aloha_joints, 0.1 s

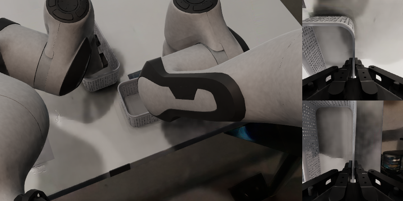R joints 5 25 3 -113 -2 140 50, 622 -166 45, 5 1 -100, -100 -6 -5, 4. L joints -10 54 -10 -70 26 144 92, 816 27 46, 41 3 -91, -17 98 -5, 4. Camera 144 43 859, 52 -16 -84, -29 -96 0
[-0.168, 0.939, -0.176, -1.225, 0.461, 2.517, 1.604, 0.05, 0.085, 0.438, 0.045, -1.966, -0.028, 2.450, 0.876, 0.05]

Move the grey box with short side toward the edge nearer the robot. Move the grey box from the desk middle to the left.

[-0.178, 0.956, -0.167, -1.204, 0.460, 2.511, 1.598, 0.00, 0.086, 0.447, 0.043, -1.954, -0.027, 2.446, 0.878, 0.00]
